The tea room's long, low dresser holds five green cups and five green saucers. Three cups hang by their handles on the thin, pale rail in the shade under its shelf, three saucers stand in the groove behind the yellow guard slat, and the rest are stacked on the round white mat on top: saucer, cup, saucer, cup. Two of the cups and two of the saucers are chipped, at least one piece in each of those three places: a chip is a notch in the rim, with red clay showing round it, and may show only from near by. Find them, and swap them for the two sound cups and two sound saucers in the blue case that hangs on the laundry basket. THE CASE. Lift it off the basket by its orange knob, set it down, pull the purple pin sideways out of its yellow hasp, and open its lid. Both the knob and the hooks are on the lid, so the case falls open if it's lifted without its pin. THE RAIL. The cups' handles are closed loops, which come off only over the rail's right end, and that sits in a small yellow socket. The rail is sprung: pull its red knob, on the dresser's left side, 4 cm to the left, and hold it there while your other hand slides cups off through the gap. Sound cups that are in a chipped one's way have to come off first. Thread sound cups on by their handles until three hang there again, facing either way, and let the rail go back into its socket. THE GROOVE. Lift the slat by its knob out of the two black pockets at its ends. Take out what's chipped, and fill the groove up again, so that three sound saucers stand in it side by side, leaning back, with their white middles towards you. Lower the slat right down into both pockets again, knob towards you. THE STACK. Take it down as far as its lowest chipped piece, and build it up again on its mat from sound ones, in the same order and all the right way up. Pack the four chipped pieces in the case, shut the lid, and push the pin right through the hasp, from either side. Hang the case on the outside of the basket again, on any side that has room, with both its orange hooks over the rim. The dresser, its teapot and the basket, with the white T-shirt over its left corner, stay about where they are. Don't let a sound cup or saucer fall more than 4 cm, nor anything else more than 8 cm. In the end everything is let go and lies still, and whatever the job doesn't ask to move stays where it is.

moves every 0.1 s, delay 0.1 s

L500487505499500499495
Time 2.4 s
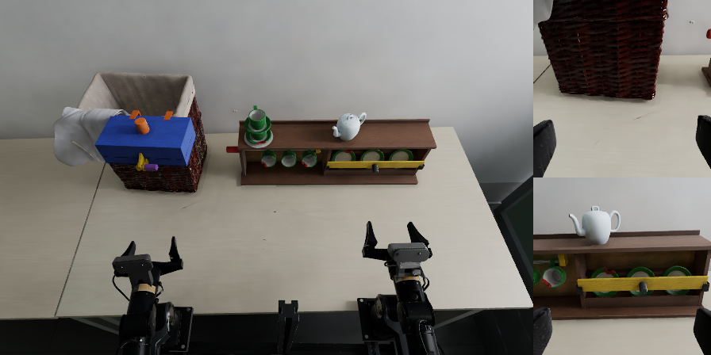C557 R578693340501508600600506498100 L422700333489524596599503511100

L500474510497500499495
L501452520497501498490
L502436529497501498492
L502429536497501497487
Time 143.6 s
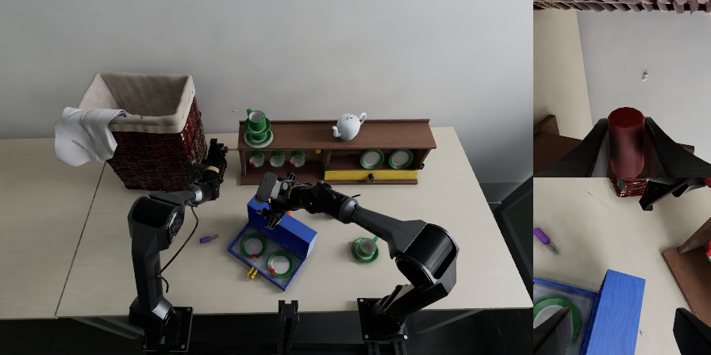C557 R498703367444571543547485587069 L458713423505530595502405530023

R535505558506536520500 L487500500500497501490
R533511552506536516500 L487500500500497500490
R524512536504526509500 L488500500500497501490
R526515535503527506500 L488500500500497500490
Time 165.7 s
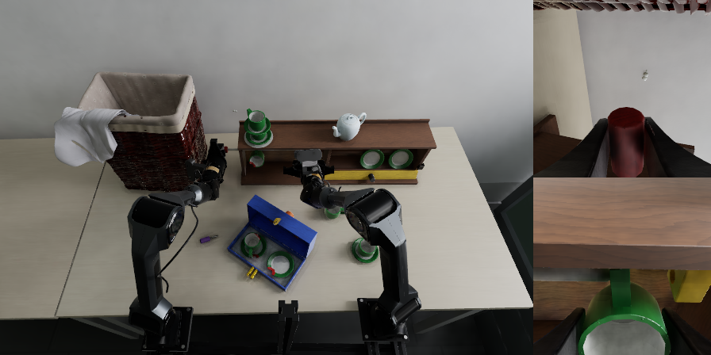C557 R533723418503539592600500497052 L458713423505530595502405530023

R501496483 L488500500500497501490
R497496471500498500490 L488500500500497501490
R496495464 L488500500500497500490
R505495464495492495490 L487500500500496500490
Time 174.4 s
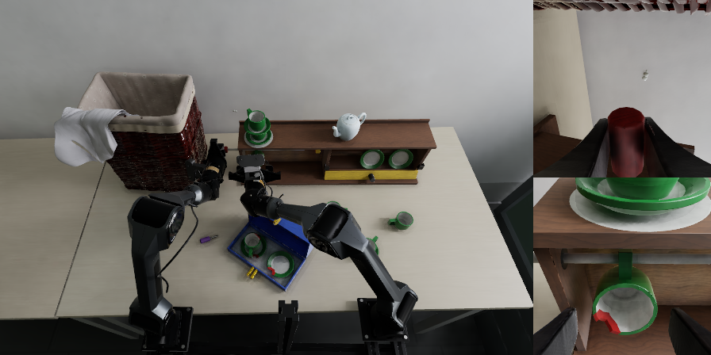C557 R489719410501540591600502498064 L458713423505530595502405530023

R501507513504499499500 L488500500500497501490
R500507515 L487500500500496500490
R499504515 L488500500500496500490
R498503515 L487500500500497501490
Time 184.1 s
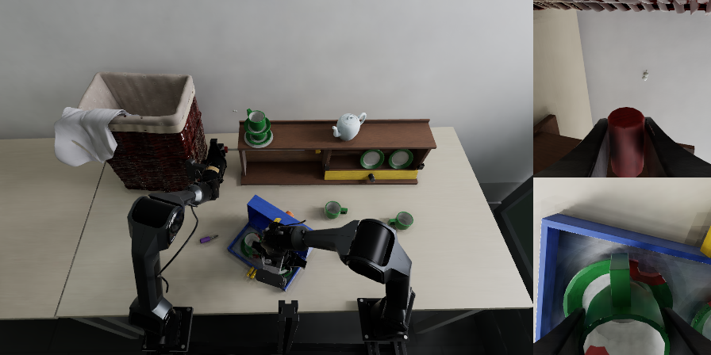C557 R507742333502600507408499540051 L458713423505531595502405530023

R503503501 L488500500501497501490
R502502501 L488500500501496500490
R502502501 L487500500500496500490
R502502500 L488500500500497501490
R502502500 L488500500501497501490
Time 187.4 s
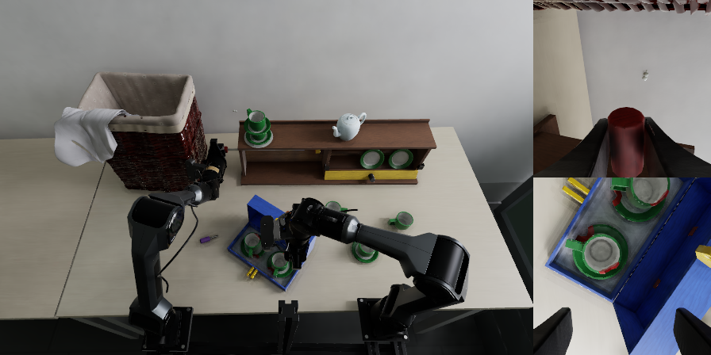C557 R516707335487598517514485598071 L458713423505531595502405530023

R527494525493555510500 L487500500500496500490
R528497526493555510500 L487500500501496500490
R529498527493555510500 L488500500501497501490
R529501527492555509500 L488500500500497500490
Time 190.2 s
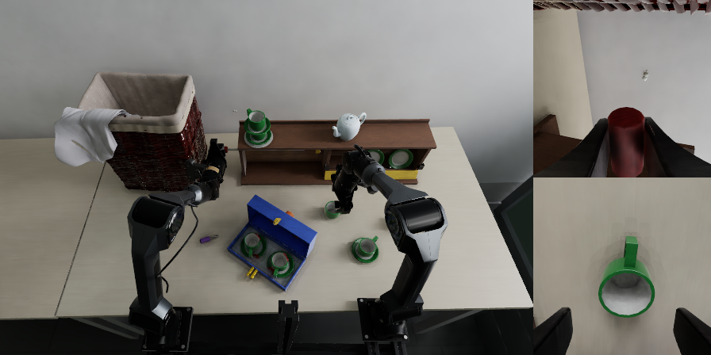C557 R553729378492600501498501400071 L458713423505531595502405530023

L488500500501497501490
L488500500501497501490
L487500500501496500490
L487500500501496500490
R498511498500503500500 L487500500501496500490
R496521497500506500500 L488500500500497500490
R495528496499506500500 L488500500500497501490
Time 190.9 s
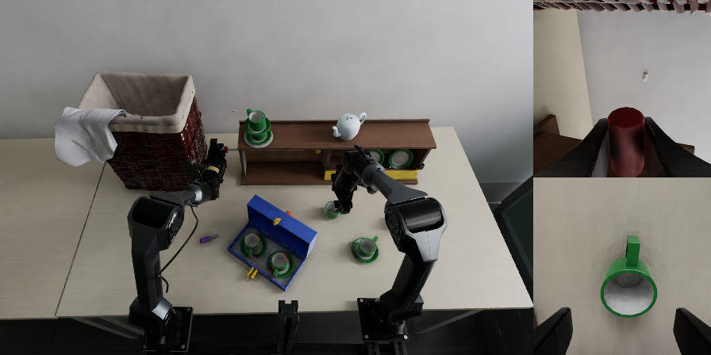C557 R553730378491600502496501400071 L458713423505531595502405530023

R495531495499505500500 L487500500501496500490
R495529495499503500500 L487500500500496500490
R495527496 L488500500501497500490
R496523496 L488500500501497501490
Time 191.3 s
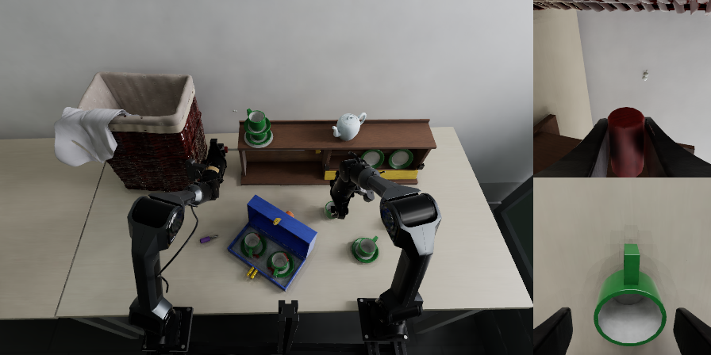C557 R552740378492600502490501401071 L458713423505531595502405530023

R497520496 L487500500500496500490
R497513496 L487500500500496500490
R498507496 L488500500501497501490
R498504495499499499492 L488500500501497501490
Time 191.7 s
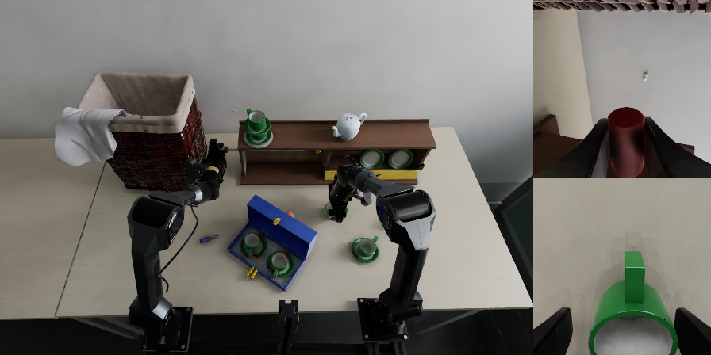C557 R552744378491600502489501401071 L458713423505531595502405530023

R498503495499499499492 L487500500500496500490
R498503495499499499485 L487500500500496500490
R499503495499499500485 L488500500501497501490
R499502495499499500485 L488500500501497501490
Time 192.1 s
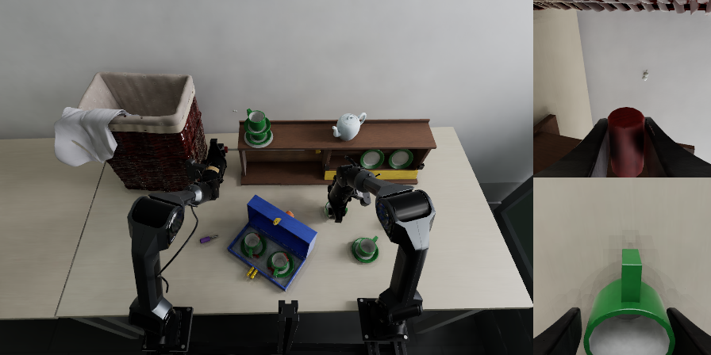C557 R551744378492600502489501401055 L458713423505531595502405530023

R500501497500500500485 L487500500500496500490
R500501497500500500492 L487500500500496500490
R500501497499500500492 L488500500501497501490
R500501498499500500492 L488500500501497501490
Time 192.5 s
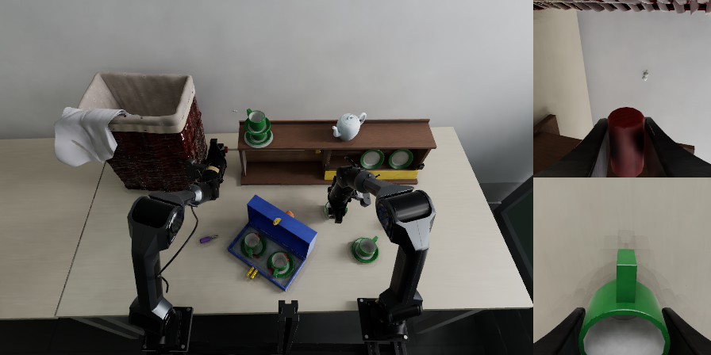C557 R551744378491600502489501401051 L458713423505531595502405530023

R500501498 L487500500501496500490
L487500500500496500490
L488500500500497500490
L488500500501497501490
L487500500501496500490
L488500500500496500490
L487500500500496500490
L487500500501497501490
L488500500501497501490
L487500500500496500490
L487500500500496500490
L488500500501497501490
R500490499 L488500500501497501490
R500478499500499500490 L487500500500496500490
R499475503506492500490 L487500500501496500490
R498472509513486500490 L488500500501497501490
R496474517522477500490 L487500500500496500490
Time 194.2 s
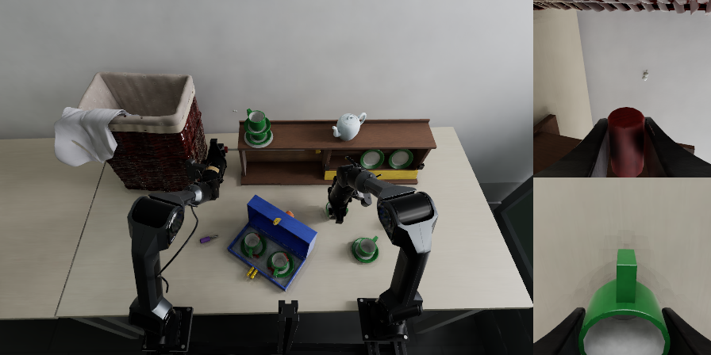C557 R551742376491600502493501400051 L458713423505531595502405531023

R494475523529471500490 L487500500500496500490
R493476528532467499490 L488500500501497501490
R492476530534466497490 L488500500501497501490
R490477529533468496490 L487500500500496500490
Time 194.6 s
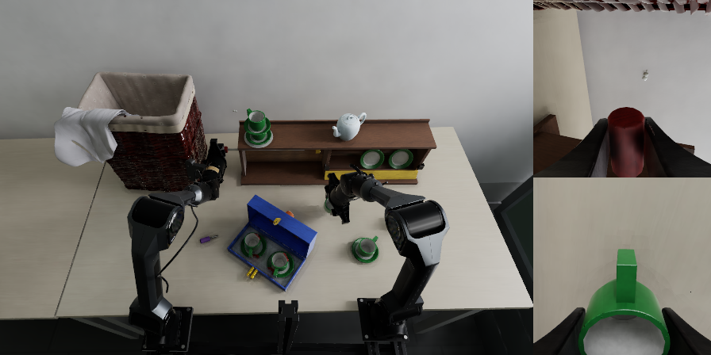C557 R550738379487596523523525406051 L458713423505531595502405531023

R489478529533470495490 L487500500500496500490
R488478528532474492490 L488500500501497501490
R488478527531476490490 L488500500501497501490
R488476526529479488490 L488500500500496500490
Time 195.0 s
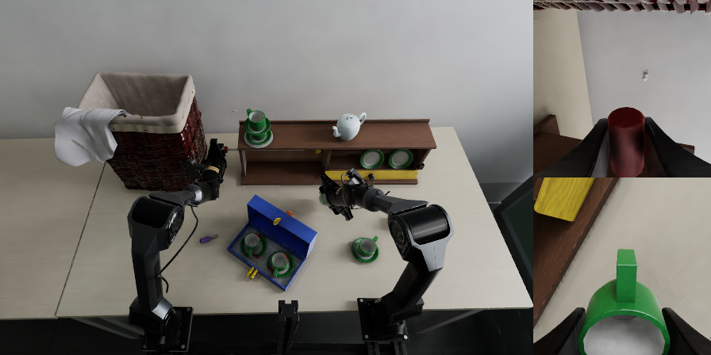C557 R546736384480587545553548430051 L458713423505531595502405531023

R488475526529480485490 L487500500500496500490
R487475526529481481490 L488500500501497501490
R487475526529484478490 L488500500501497501490
R488476526528487473490 L487500501500496500490
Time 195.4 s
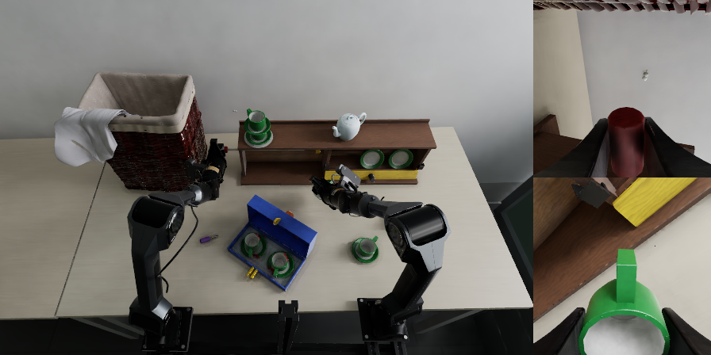C557 R541732390479575563574554460051 L458713423505531595502405531023

R488475527528488470490 L487500500500496500490
R487474529528489467490 L488500500501497501490
R487471533528491465490 L488500500501497501490
R489469534525494469490 L487500500500496500490
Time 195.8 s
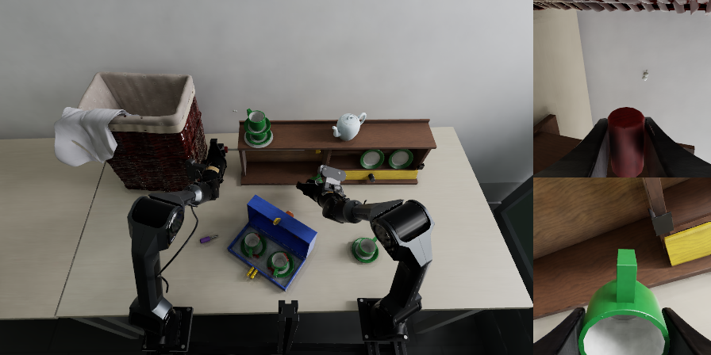C557 R537730395490561578593533486051 L458713423505531595502405531023

R492470532522496473490 L487500500500496500490
R495474525517498481490 L487500500501497501490
R497477520514499486490 L488500500501497501490
R498479516510500493490 L488500500500496500490
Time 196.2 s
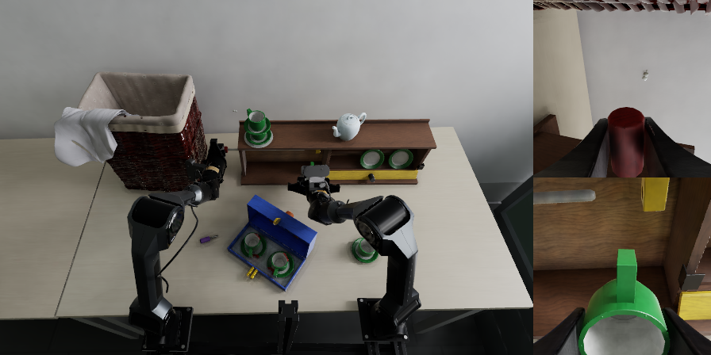C557 R535727402500547588600506497051 L458713423505531595502405531023

R499480513508500497490 L488500500500496500490
R498481510506500500490 L487500500501497501490
R498482510506501501490 L488500500501497501490
R498483510506500501490 L488500500500496500490
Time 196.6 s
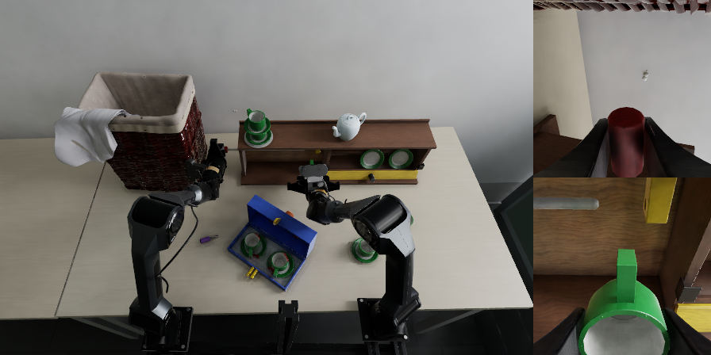C557 R535726403502545589600501498051 L458713423505531595502405531023

R498482510506500501490 L487500500501496500490
R499485508505500501490 L488500500501497501490
R498489505503500500490 L488500500501497500490
R498493502 L487500500501496500490
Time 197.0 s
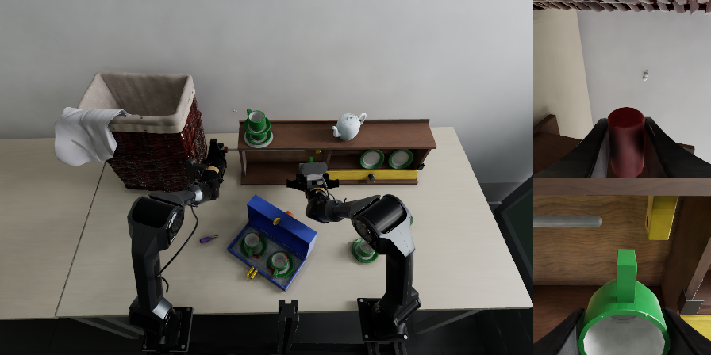C557 R534724405501542591600502498051 L458713423505531595502405531023

R499495501 L487500500500496500490
R501497500 L488500500500496501490
R501498500 L488500500501497501490
L488500500501497501490
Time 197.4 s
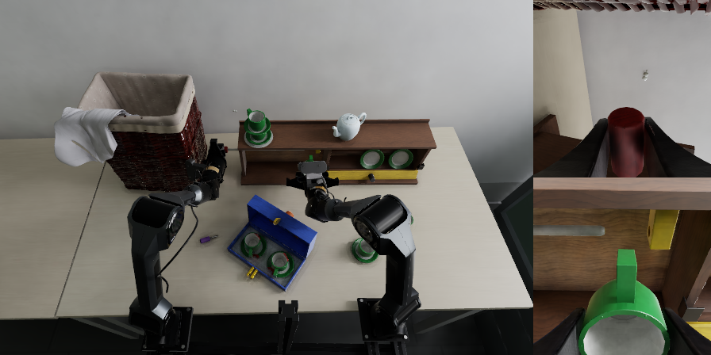C557 R534722406501540591600502498051 L458713423505531595502405531023

L487500500500496500490
L487500500500496500490
L488500500501497501490
R502498512 L488500500501497501490
R504496523 L487500500500496500490
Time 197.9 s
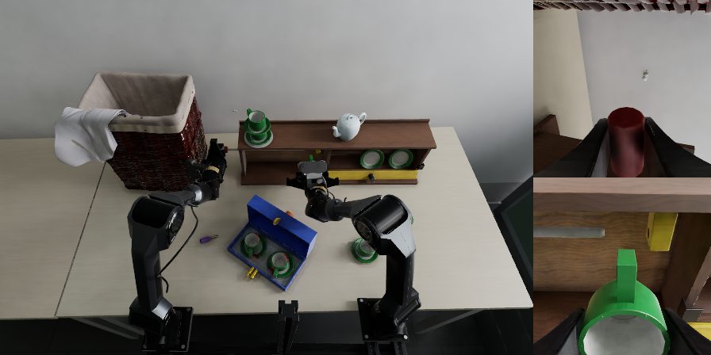C557 R534722406501540592600502498051 L458713423505531595502405531023

R504498527 L487500500500496500490
R503505525 L488500500501497501490
R497510518 L488500500501497501490
R495508514 L487500501500496500490
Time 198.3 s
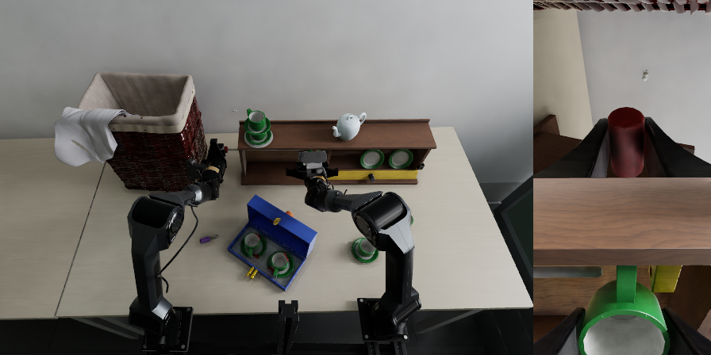C557 R534719414501539592600503497051 L458713423505531595502405531023

R490508508 L487500500501496500490
R486508503 L488500500501497501490
R477507501 L487500500501496500490
R468506500 L487500500500496500490
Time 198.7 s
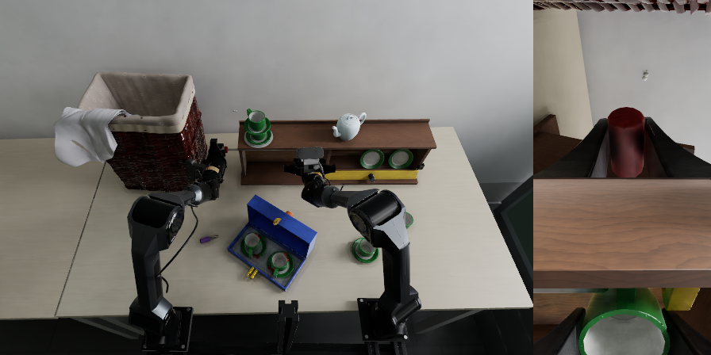C557 R532720417503540592600502496051 L458713423505531595502405531023

R462503500 L488500500500497501490
R462502501500499500490 L488500500501497501490
R464502501 L487500500501496500490
R466502501 L488500500500496500490
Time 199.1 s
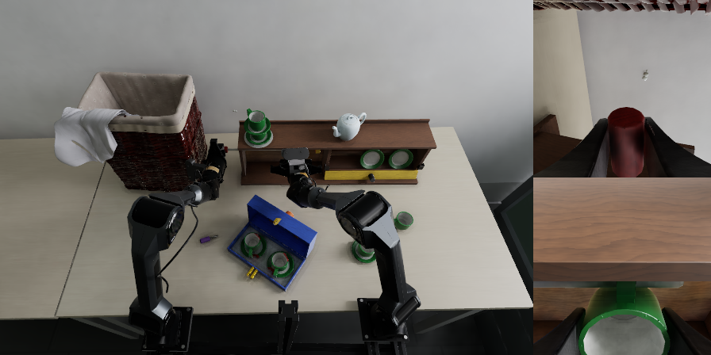C557 R520721417501540592600503498051 L458713423505531595502405531023

R466502501 L488500500501497500490
R466502501 L488500500501497501490
R465501501 L487500500501496500490
R465501501 L487500500500496500490
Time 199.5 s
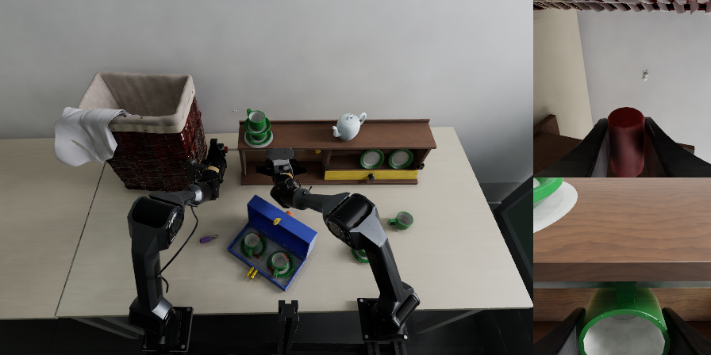C557 R508721418501540592600503497051 L458713423505531595502405531023

R465501501 L488500500501497501490
R465501501 L488500500501497501490
R466501501500500500490 L487500500500496500490
R468502501 L487500500500496500490
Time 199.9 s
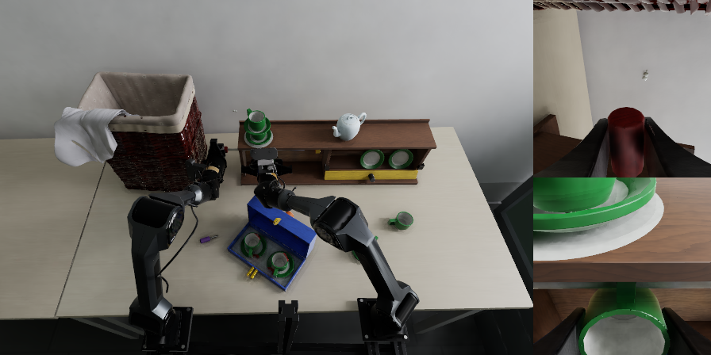C557 R497721418502540592600503497051 L458713423505531595502405531023

R476504502 L488500500501497501490
R484506504 L488500500501497501490
R492506503 L487500500501496500490
R496506502 L487500500500496500490
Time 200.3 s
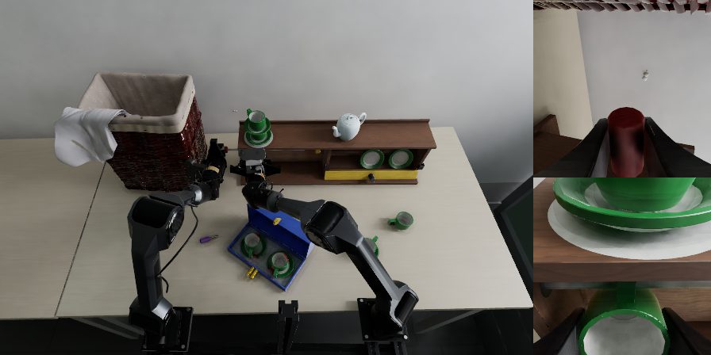C557 R489721418501540592600504497051 L458713423505531595502405531023

R499506501 L487500500500496501490
R499506500 L488500500501497501490
R499506500 L488500500501497501490
R499505500 L487500500501496500490
R499505500 L488500500500496500490
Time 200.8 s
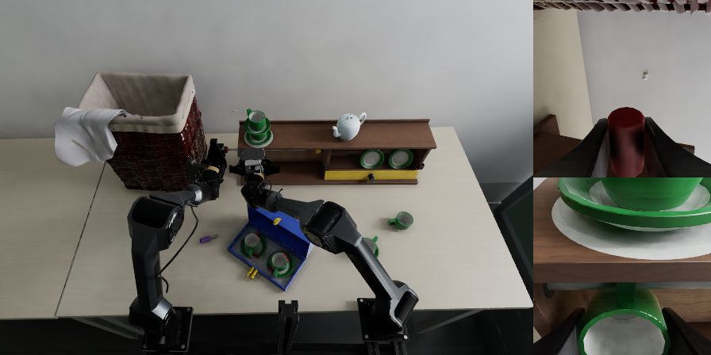C557 R488721418501540592600503497051 L458713423505531595502405531023

R499503500 L488500500500496500490
L488500500501497501490
L488500500501497501490
L487500500500496500490
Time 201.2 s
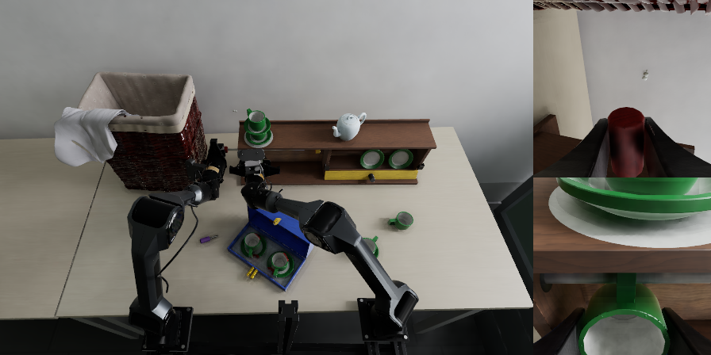C557 R488722418501540592600503497051 L458713423505531595502405531023

L487500500500496500490
L488500500501497501490
R499500500500499500514 L488500500501497501490
R499500500500499500514 L487500500501496500490
R499500500500499500509 L487500500500496500490
L487500500501496501490
